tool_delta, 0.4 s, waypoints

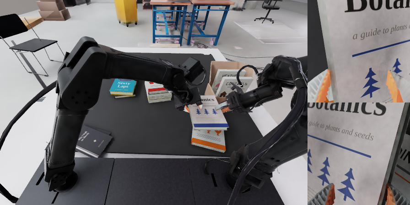R 289 411 381, -58 77 25, 81 54 20, 42. L 177 416 393, 55 82 14, 83 -55 -9, 48. Camera 539, 0 70 72, 100 0 0

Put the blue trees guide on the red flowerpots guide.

R561466527506503497499 L544500458486502502499
